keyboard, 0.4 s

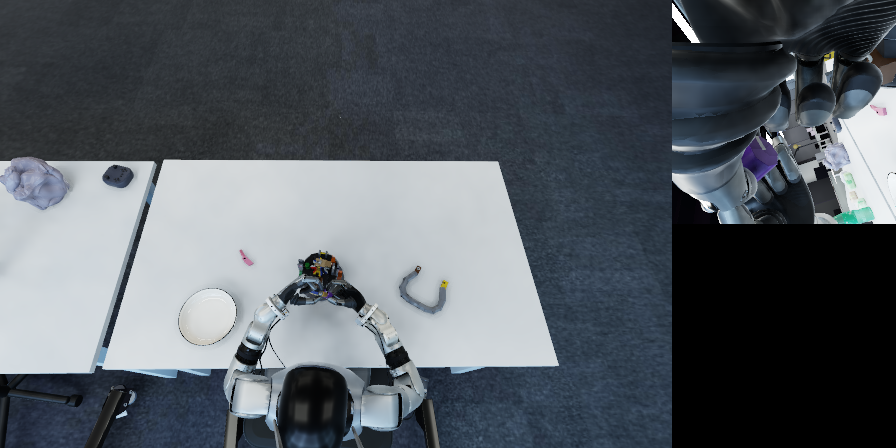R -3 912 271, -67 -73 -12, -30 12 95, 19, tips -41 77 128, -38 109 127, -32 75 77, -47 78 73, -57 81 60. L -22 883 266, 94 -14 -32, 27 -31 91, 12, tips 15 82 129, 12 108 127, 14 81 76, 29 84 75, 42 84 66. Camera 1121, 2 88 48, 100 -2 0

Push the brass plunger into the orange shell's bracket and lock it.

R> a1 f1 x19 L> z9 thumb 0 -1 1 index 0 3 1
